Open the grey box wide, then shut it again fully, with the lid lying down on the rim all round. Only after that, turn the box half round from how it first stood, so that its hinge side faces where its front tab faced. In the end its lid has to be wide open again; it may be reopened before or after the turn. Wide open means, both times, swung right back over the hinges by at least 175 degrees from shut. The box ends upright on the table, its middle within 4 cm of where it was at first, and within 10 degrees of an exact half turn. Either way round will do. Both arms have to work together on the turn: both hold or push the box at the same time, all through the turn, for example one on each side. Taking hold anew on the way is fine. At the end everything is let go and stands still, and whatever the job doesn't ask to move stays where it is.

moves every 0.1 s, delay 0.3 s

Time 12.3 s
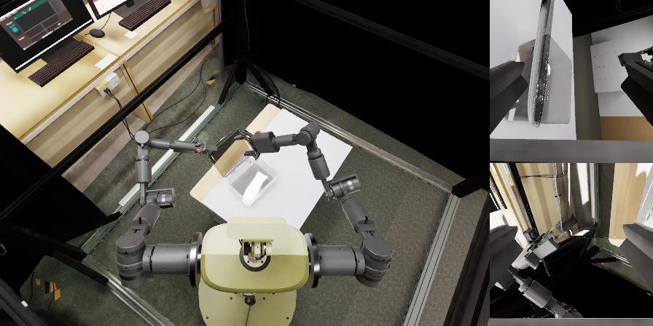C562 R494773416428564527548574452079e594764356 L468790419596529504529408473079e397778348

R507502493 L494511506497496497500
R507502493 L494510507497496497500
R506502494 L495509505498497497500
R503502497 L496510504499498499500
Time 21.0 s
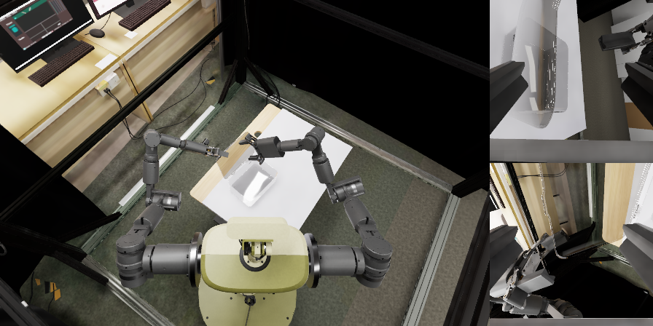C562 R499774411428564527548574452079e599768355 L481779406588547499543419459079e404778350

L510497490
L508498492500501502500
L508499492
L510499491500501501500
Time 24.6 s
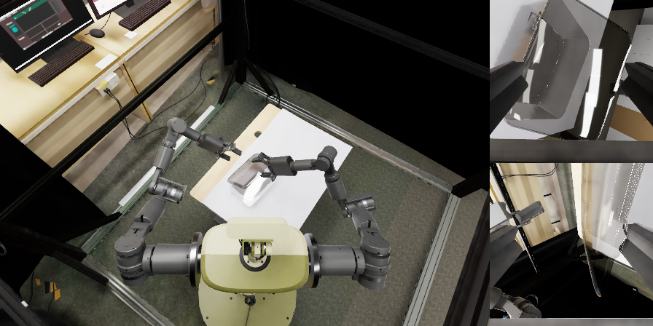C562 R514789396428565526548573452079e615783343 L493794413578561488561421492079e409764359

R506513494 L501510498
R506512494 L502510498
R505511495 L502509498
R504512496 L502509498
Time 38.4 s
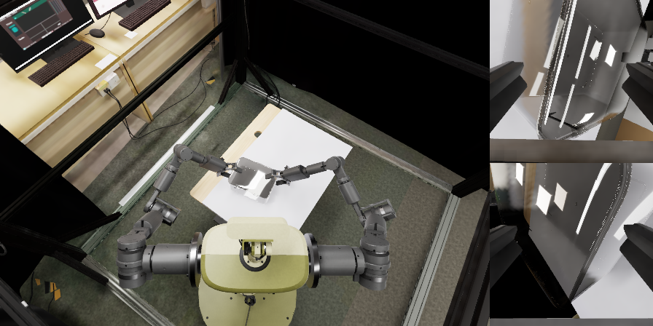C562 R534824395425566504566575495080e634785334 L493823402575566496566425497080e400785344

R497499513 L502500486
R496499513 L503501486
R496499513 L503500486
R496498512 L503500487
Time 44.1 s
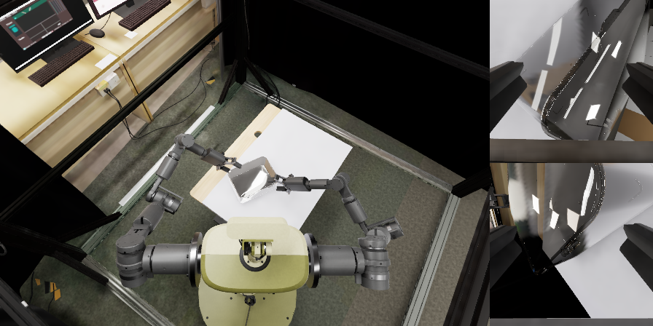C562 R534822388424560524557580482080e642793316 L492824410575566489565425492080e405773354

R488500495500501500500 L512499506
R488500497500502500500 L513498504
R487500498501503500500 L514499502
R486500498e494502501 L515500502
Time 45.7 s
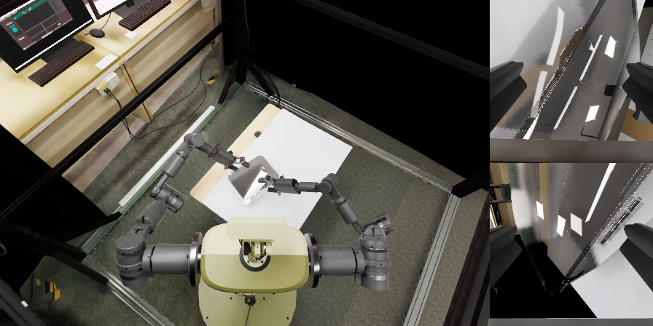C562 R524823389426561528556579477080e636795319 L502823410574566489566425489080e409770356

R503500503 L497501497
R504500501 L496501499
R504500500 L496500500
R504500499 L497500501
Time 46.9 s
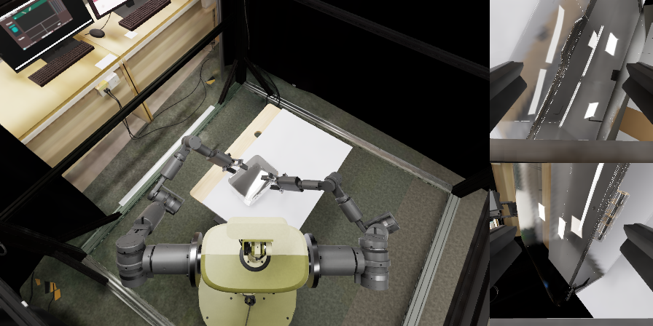C562 R527822391426560529556580478080e640792320 L500824407574566488565425490081e407773354

R502500499 L499500502
R502500499e507495502 L498500501
R502500498e508494502 L498499501
R502500498 L498499502
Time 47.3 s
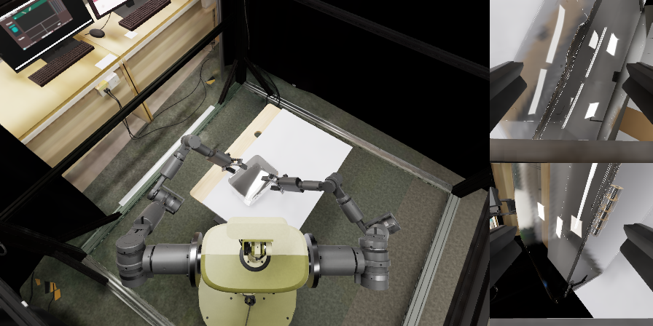C562 R528822390426560529556580478080e641792319 L499824408574566488565425490081e407772355

R502499499 L499499502
hold
hold
hold
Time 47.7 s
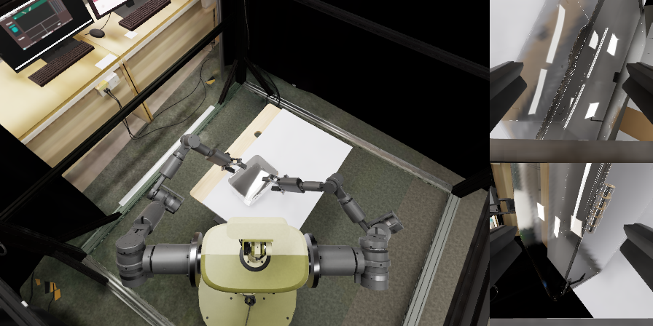C562 R529822389426560529556580478080e643791319 L498824409574566488565425490081e406772355

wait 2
R501496499500499500500 L504499500505506498500
R502491497 L508497499510512496500
R503489496500498500500 L510495499511513496500
R503490497 L510496500511513496500
R503489497500498500500 L510496500511513496500
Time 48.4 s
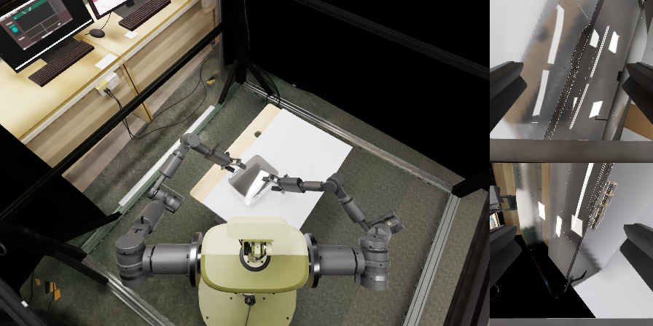C562 R529821389425560529556580478080e644790320 L499824409575565487563425482081e407770356

R503489496 L511495499511512496500
R504489497500498500500e510489506 L510494497506507497500
R504489497e510488506 L508495494
R502489502498501498500 L504491496
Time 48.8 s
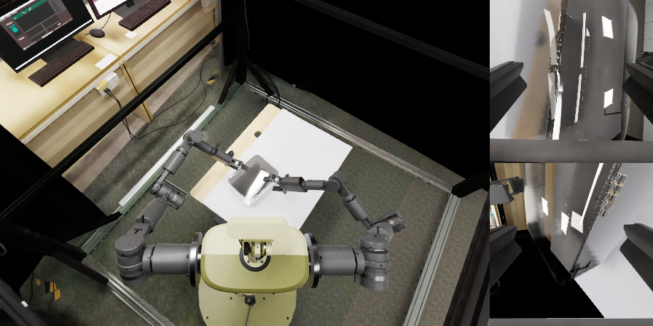C562 R530816387424560526556580479080e646788321 L503822409575563483552426457081e411766358

R500489506496502496500 L502487498
R500492505498501497500 L501492499
R500492505498502497500 L501492499
R500491506496503496500 L501488499
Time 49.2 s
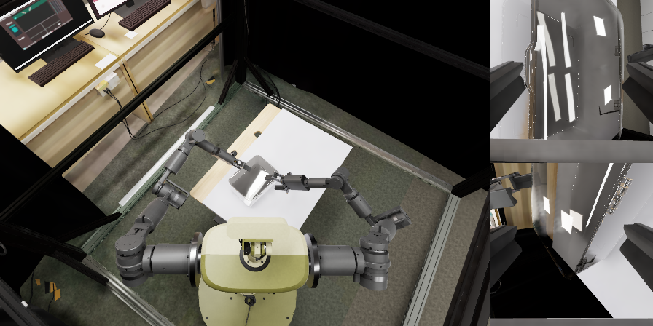C562 R532812387426562525558578477080e648784325 L506818407576562482548427452081e413765358

R499487508495503495500e491483525 L501486499500500501500e494491504
R499488508495504495500e492482524 L501487499e495490505
R499488507496503495500 L501487498500501500500
R500488507496502496500 L502486498
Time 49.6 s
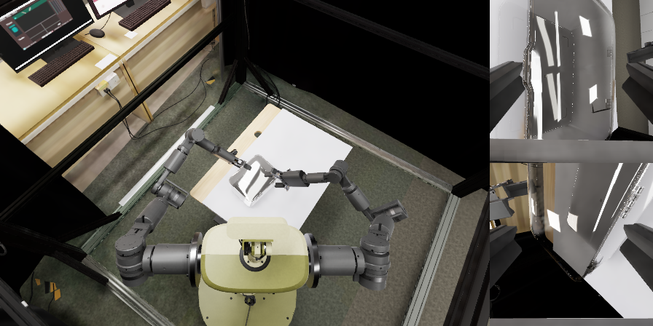C562 R531808389430567524561574471080e644780332 L506814406576562482549427453081e412765359

R499487508495502496500 L503486498499501501500
R499488508495503496500 L502487498
R499487507495502496500 L503487497
R499488507495502495500 L503487496499501501500
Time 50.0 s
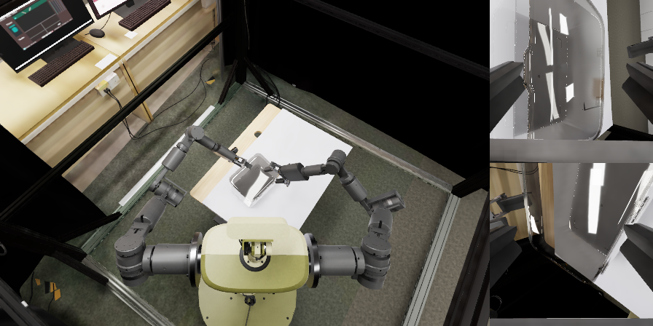C562 R531803393436573522564567462080e640773342 L507808406576563481549427453081e410762360

R499487507495502495500 L503487496
R499488506495502496500 L504487497499501500500
R499488506495502496500 L505487496499502500500
R499488506495501495500 L505487495
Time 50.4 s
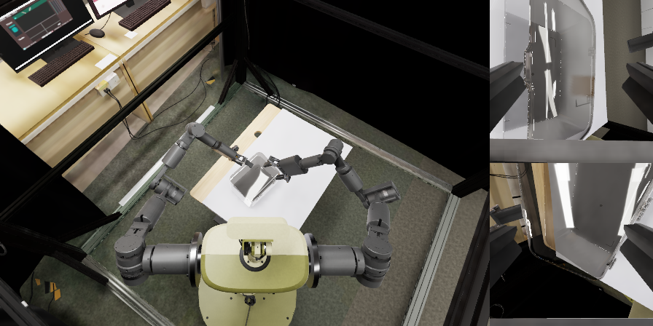C562 R531799395440578518566561455080e634767349 L507804405575563480549427453081e411759361

R499487507495502495500 L505487495500501501500
R499487507495502496500 L505488495
R499487507495502496500 L505488495499501501500
R499488507494502495500 L506488494e503489504
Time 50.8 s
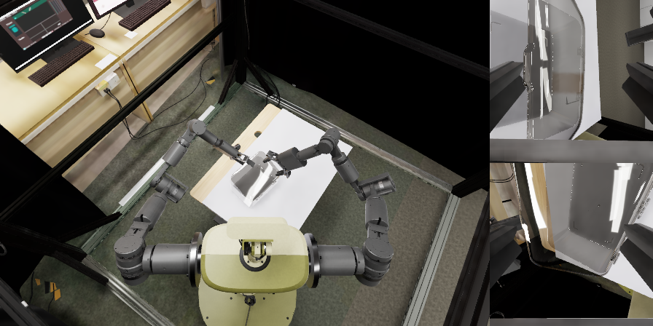C562 R531793398447584513568551448080e626759356 L509798403574564477549427453081e413756363

R499487506495502495500 L507488494499501501500
R499487506495502496500 L506489493
R499487507495501496500 L506489494
R499488507495502495500 L506489494500501500500
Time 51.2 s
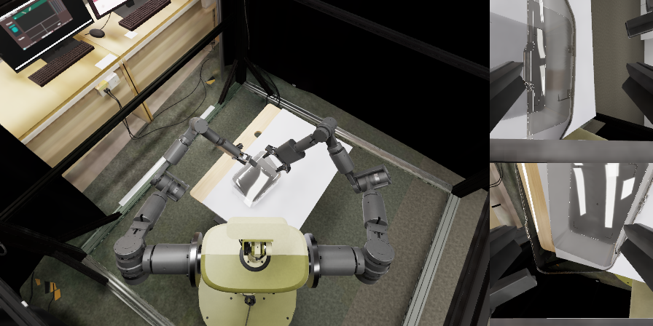C562 R531788401453588507570542442080e618750360 L512793400572564475549427453081e414753364

R499492504497501497500 L504493497
R499492504497501497500 L504494496
R500490506495502496500 L506492493
R499488506495502496500 L508491492
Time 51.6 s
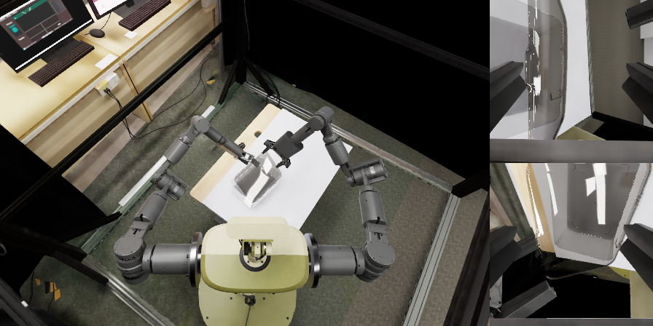C562 R530783404458591502570534437080e611741363 L514788399572565475549427453081e415751364

R499488506495502496500 L508491493499501501500
R499487506495502496500 L507491493
R499487506495502496500 L507490493
R499492504497501497500 L504495496
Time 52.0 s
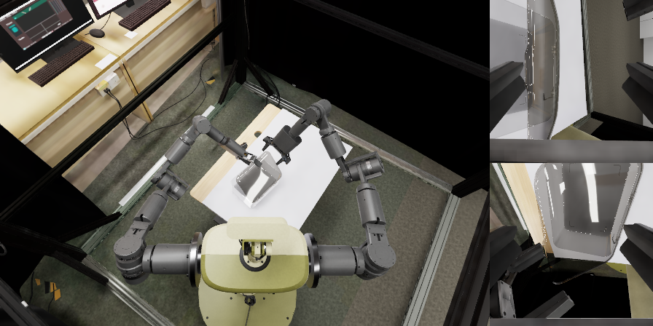C562 R531780406464593496570525433080e604733364 L517785396572565474549427453081e415750364

R499497501 L502499499
hold
hold
hold
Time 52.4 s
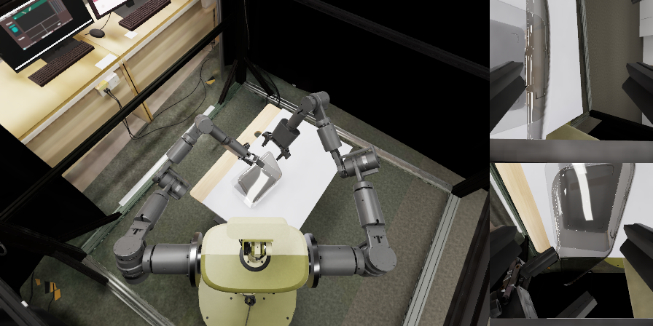C562 R530776408468594492570518431080e596723364 L519782394571565474549427453081e417749365

hold
R502504499500500500476 L503497496
R503507498500500500476 L507493492
R503508497500500500483 L509492491
R504508497 L509493492
R505508497500500500506 L509493492
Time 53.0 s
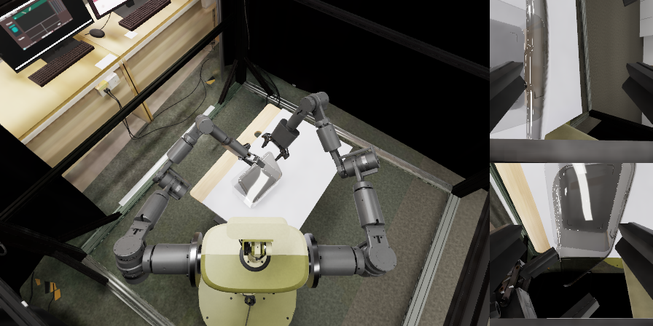C562 R530777408468594492570518431064e596724364 L520781393571565474550427453081e417749365

R504508498 L509493492
R502505499 L505495495
R502508498 L501499498
R503512497
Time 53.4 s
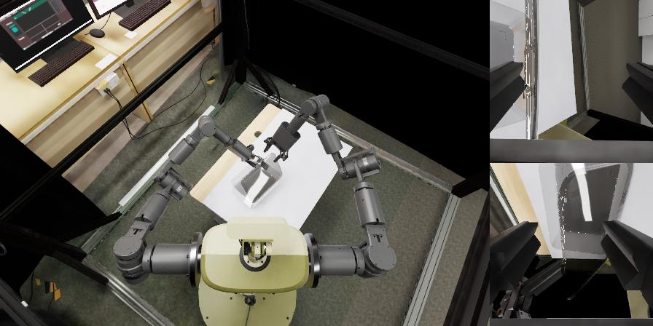C562 R532780407468594492570518431054e599728365 L524778389571565473549427453081e419749365

R504514497
R503511498
R505504495
R508499491 Le496496501
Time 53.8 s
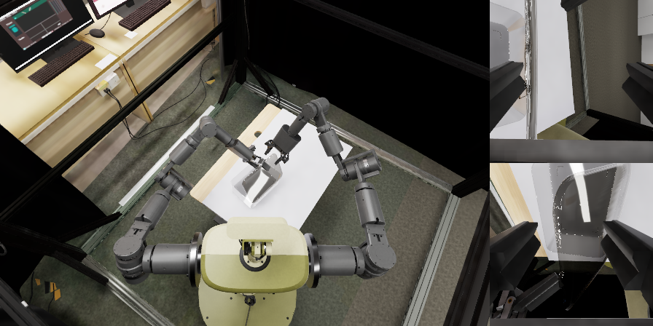C562 R533784405468594492570518431054e601732365 L525777388571565473549426453081e419748365

R510498490499499501500 Le496496502
R509499492
R509497493 L497500502
R509496492499500501500 L494500504
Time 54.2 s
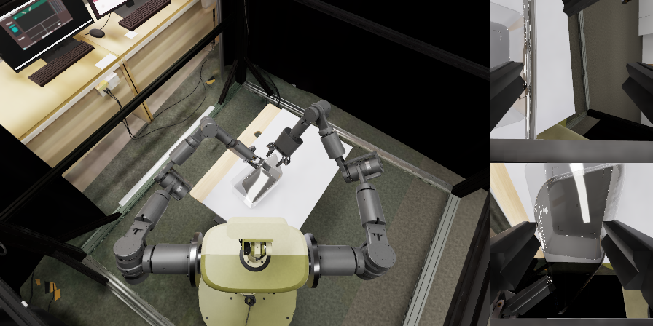C562 R535785403468594492570518431054e605735364 L525778388571565473549427453081e419748365

R510496491 L493500504
R510496490 L493500505
R508496492499500501500 L494500504
R508497492 L494499504
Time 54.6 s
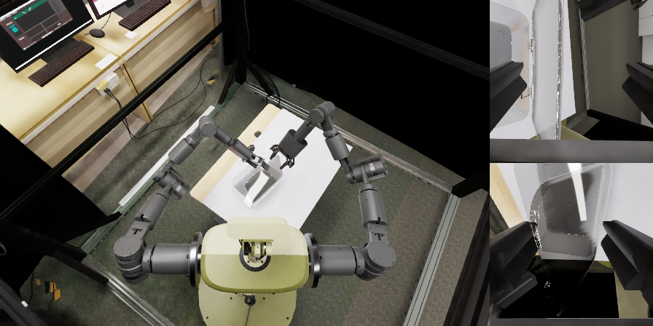C562 R539784399467594491571518431054e610737364 L524777389571565473550427453080e418748365

R510497491499500501500 L492500505
R511497490499499502500 L491500506
R510497490498500502500 L492500506
R509498492 L493500505
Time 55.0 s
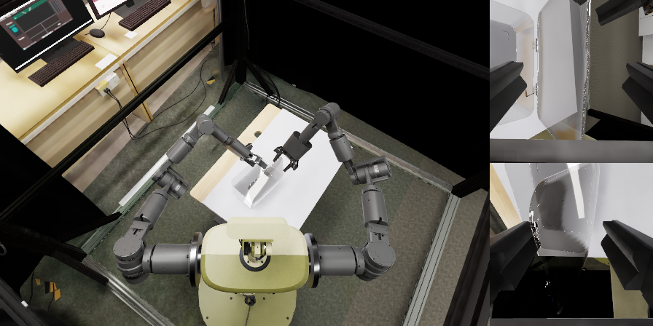C562 R543783396466593489570518431054e614739364 L521777391571565473549427453080e417747365

R509499492 L493500505
R510500491500499502500 L492500506
R510500490 L491499506
R510500490499500502500e509511496 L491499506
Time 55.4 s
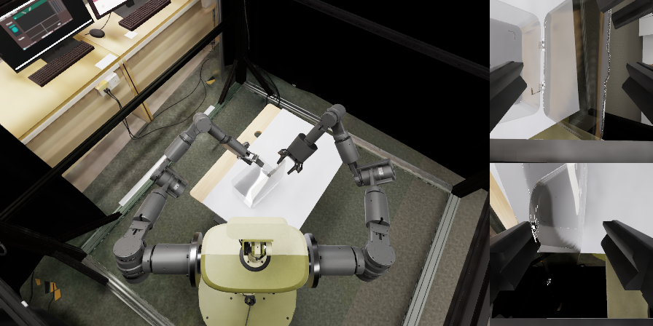C562 R547782392464593488570518431054e619741363 L518778393571565473550427453080e415746365

R509500492 L493500505
R507501494500500502500 L495500504
R505501495502500503500 L496499503
R506505494503500506500 L494499504
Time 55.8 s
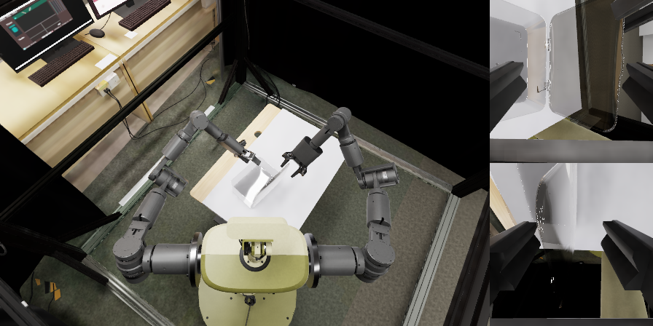C562 R551782388462591487570519431054e624745361 L514777395571565473550427453080e414745366

R507508494505499508500 L492500506
R508509493505499509500 L491500506e499500500
R508509493505500509500 L491499506e500501500
R508509492505500508500 L492500506
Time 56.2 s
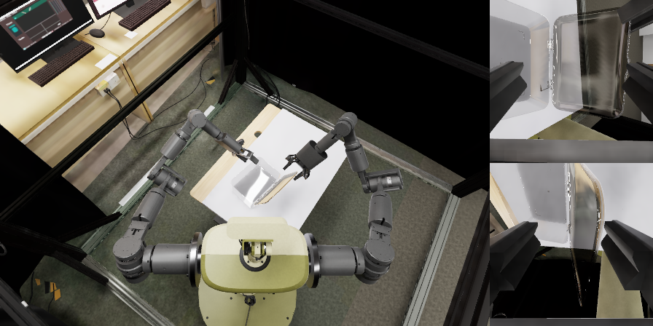C562 R554783385456589490569526433054e630750358 L512777397571565473549427453080e413745366

R509508492505499507500 L492500506
R509507492504499507500 L491499506
R509506492504500508500 L491499506
R509507492505500508500 L492500507
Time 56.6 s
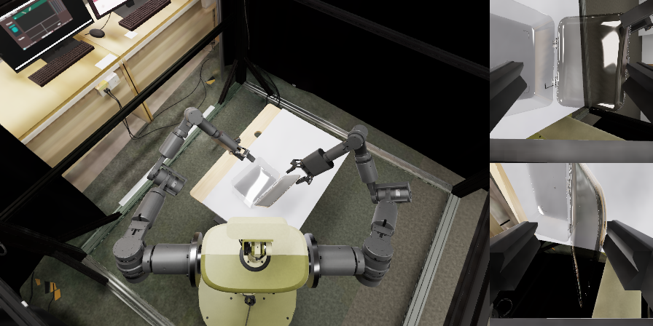C562 R557786382446584496566540436054e641760349 L508777399571565473549426454080e413744366

R509509492505499507500 L492499507
R508509492504499507500 L491499506
R508509492504499507500 L491499506
R505505495502500504500 L495499504
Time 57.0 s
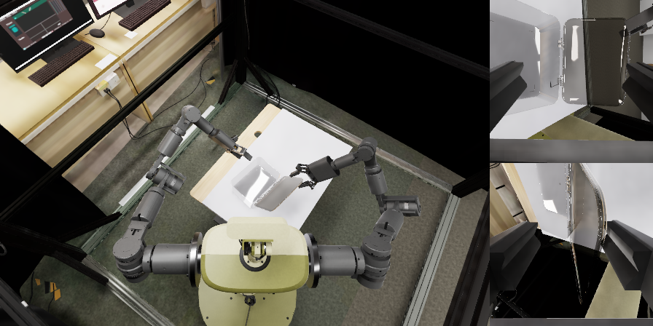C562 R560789379436577501562551440054e651767339 L505778401571565473549427453080e412743366

R505506495502500504500 L499499502
R506508495505499507500
R508512492505500507500
R507510492504500507500 Le503503499
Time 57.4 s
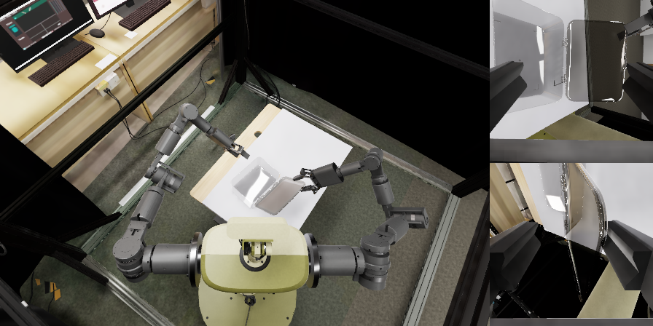C562 R563792376430571504558560444054e659771328 L502778403571565473550427453080e411741366

R505506495502500504500 Le503503499
R504507496502500504500
R504509496505499506500
R506513494505499507500
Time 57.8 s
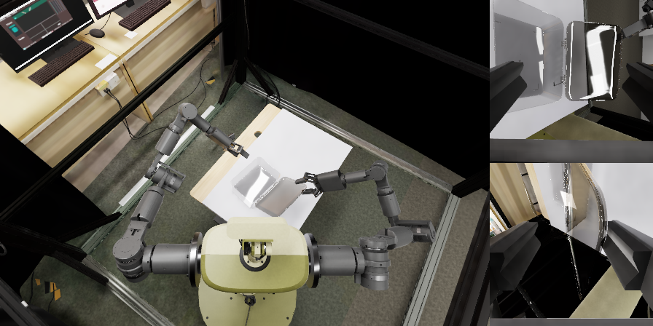C562 R566796373424564508552568449054e664776316 L501777403571565473549427453080e411741366

R506512494504500507500
R503507496502500504500e505503481
R503508496503500504500
R504510496505500506500
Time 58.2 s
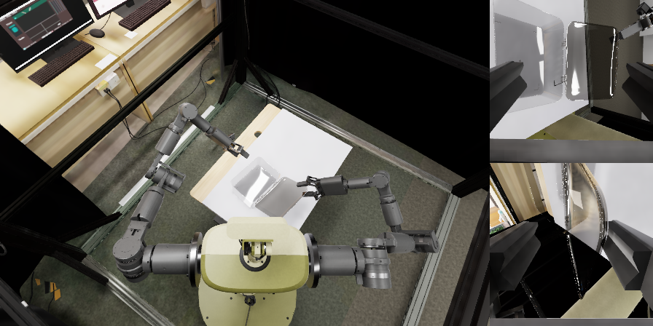C562 R568799372418557511547576455054e666779306 L502777403571565473550427453080e412741366

R504513495504500507500
R504513495505500506500
R504513496504500505500
R503513497502500504500
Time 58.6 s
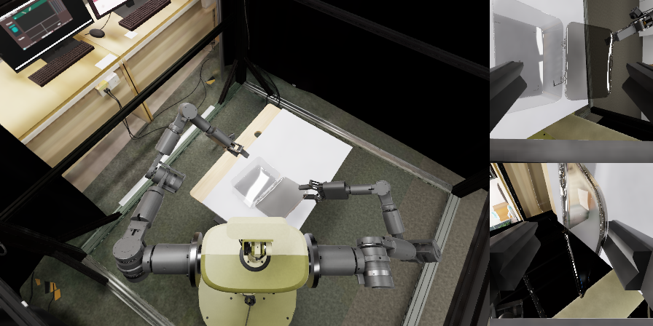C562 R569803370415550514542582461054e667782296 L502777403571565473549427453080e412741366

R502513497502500504500
R502513497503500504500
R501509498
R500509499
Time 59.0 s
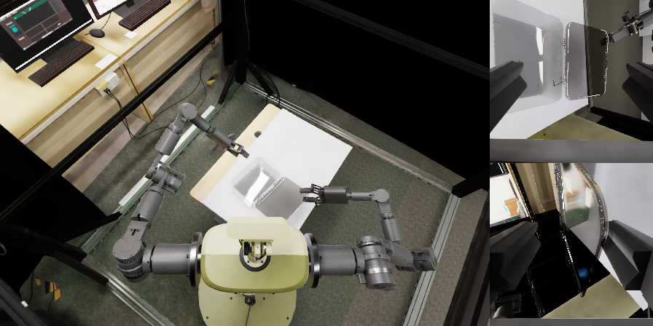C562 R571809369411543516536587466054e664786289 L502777403571565473549427453080e412741366

R500512500501500501500
R501514500e489510494
R501514499500500501500
R500510499
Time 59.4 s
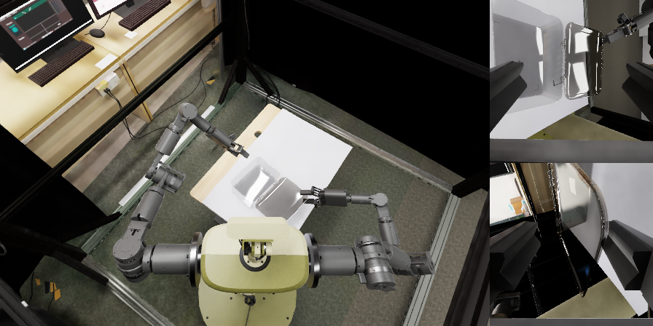C562 R572813368410540518533589469054e661789285 L502777403571565473549427453080e412741366

R499510500501501501500
R499513501
R499514501500500501500
R499514501501500502500
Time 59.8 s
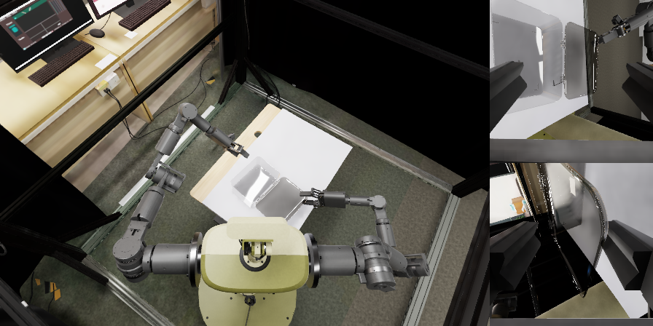C562 R572818368410538518532590469054e658792284 L502777403571565473549427453080e412741366

R499510501
R498510501498500498500
R498512502496500495500
R498513503495500495500
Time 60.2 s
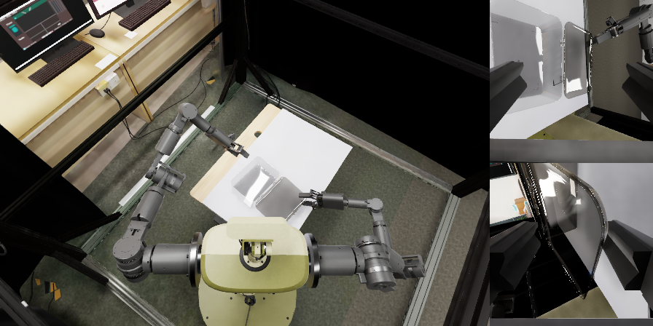C562 R572824369409537520530591471054e655794283 L502777403571565473549427453080e412741366

R498514503495500495500
R498514502495500495500
R498513502496500495500
R503507498498500497500
